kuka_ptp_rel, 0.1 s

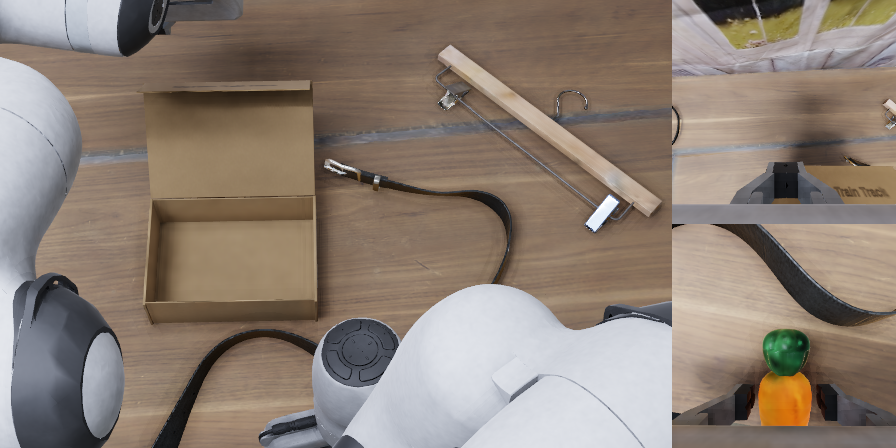R joints 29 22 1 -151 0 173 66, 352 -48 26, -1 -1 -100, 16 -99 0, 53. L joints 0 45 -11 -69 11 124 35, 784 139 246, 19 -1 -98, -6 -100 0, 0. Camera 41 2 1149, 47 -4 -88, -9 -100 0

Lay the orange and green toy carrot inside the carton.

R: PTP_REL {A1 -0.15, A2 -0.01, A3 0.13, A4 0.01, A5 -0.08, A6 -0.26, A7 -0.24}
R: GRIP(56.4)
L: PTP_REL {A1 0.04, A2 -0.15, A3 0.01, A4 -0.22, A5 -0.02, A6 0.04, A7 0.02}
L: GRIP(1.7)
